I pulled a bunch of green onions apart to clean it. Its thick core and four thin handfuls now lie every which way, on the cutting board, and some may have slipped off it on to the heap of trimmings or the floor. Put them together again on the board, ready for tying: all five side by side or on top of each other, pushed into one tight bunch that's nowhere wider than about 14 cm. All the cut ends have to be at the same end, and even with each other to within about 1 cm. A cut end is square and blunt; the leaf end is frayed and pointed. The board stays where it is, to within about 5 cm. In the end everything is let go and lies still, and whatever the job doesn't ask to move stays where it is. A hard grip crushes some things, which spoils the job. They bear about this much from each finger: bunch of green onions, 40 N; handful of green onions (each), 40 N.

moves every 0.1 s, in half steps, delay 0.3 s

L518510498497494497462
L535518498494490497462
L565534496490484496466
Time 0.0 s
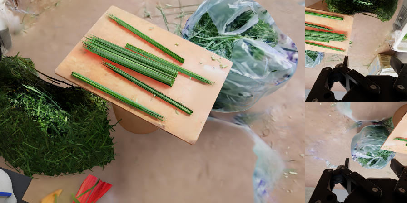C563 R626618304515588546404502528087e567574165 L417620370516589543405503530087e384574224

L581540497487478493476
L602552495486472492485
L610556495486468492495
L617560494484468493500
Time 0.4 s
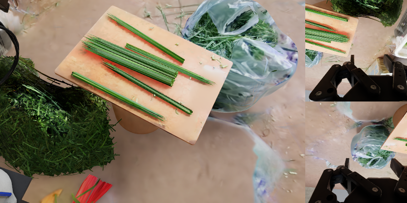C563 R626618304515588546404502528087e567574165 L428626368515591539402508518055e387570228

L616558495484466493500
L617556496484466493500
L617556496484466493500
L616558495483466495500
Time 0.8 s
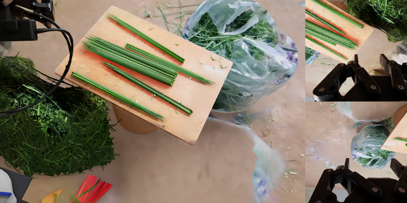C563 R626618304515588546404502528087e567574165 L449637367512594532401514497050e393562237

L615558496484466496500
L616558495486466497500
L615558496486464497500
L615556496486464500500
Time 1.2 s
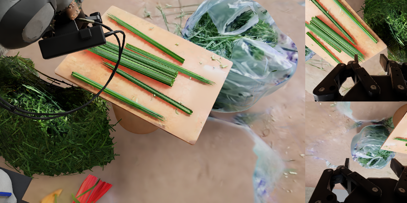C563 R626618304515588546404502528087e567574165 L472649365509597523406516470050e404553254

L616556498486466500500
L616558498487466502500
L616560498487464502500
L615558499487464502500
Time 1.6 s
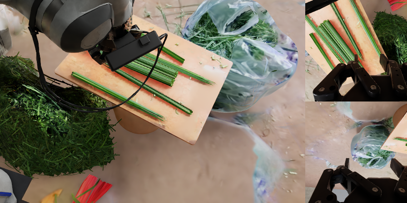C563 R626618304515588546404502528087e567574165 L496661363506599514417513445050e416549276

L612556499489466503500
L593546498490472504500
L581536497493476504500
L554522502494482503500
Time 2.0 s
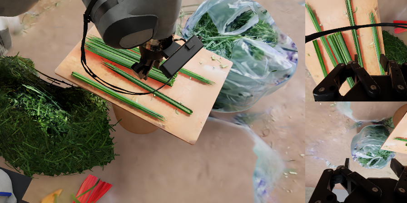C563 R626618304515588546404502528087e567574165 L519674362503600505434506425050e424554307

L537516502497488503500
L516508501
L504502504
L499500501
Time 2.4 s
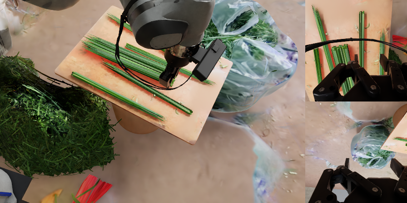C563 R626618304515588546404502528087e567574165 L534681361501600500447500415050e432564321

hold
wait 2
L492514506500500500488
L485528510500500500488
L473554519500500500491
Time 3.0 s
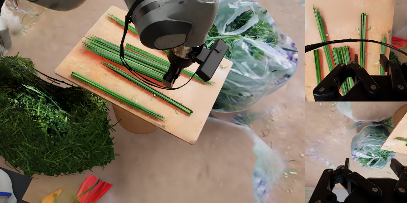C563 R626618304515588546404502528087e567574165 L535682361500600499448500415050e434566323

L469570523
L468578525
L472576523501498499500
L482564516
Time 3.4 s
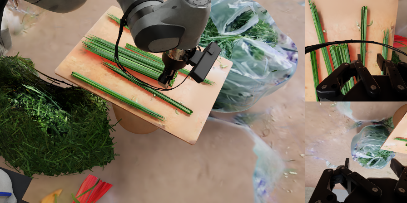C563 R626618304515588546404502528087e567574165 L531689363499600500448499414038e434567325

L492556509
L499550501
L500550503
L503542503
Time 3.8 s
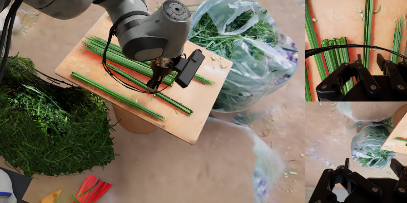C563 R626618304515588546404502528087e567574165 L526703367499600500449500414038e436572330

L503532503
L503514503500500500462
L501506501500500500462
L503500503500500500466
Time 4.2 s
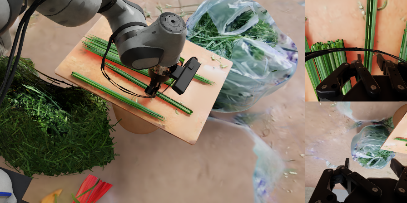C563 R626618304515588546404502528087e567574165 L525713367499600500449500414038e438576332

L501500501500500500475
L501500501500500500483
L500500500500500500483
L500486500500500500483
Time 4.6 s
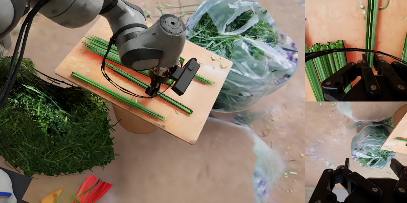C563 R626618304515588546404502528087e567574165 L525714368499600500449500414017e439577333

L499472501
L499444501
L494426500
L492404503
L490392504
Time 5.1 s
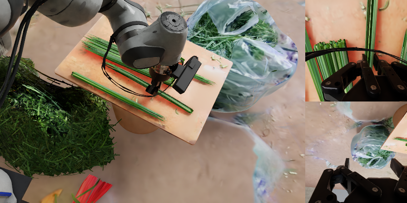C563 R626618304515588546404502528087e567574165 L526710368500600500449500414017e438575331

L479394522499494499490
L470406537497490500490
L461446552497488500490
L464474552497488500490
